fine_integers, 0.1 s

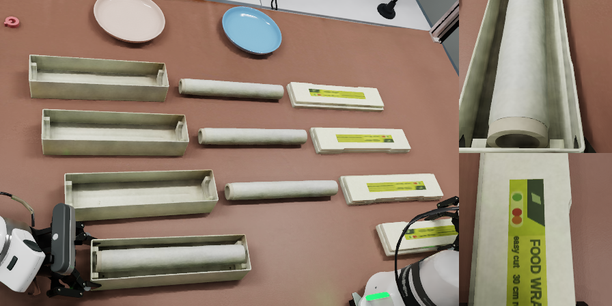R 154 -747 27, -1 42 -91, 100 1 -1, 79. L 143 123 26, -2 -76 -64, -100 2 0, 81. Camera -113 183 892, 48 -36 -80, -17 -93 32
15431,-74694,2684,-19630,-19899,-4298,7905,14334,12286,2560,16826,-17208,7841,8071

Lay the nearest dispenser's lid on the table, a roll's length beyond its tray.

15944,-74590,1866,-19626,-19835,-4386,3946,14340,12286,2554,16827,-17208,7840,4013
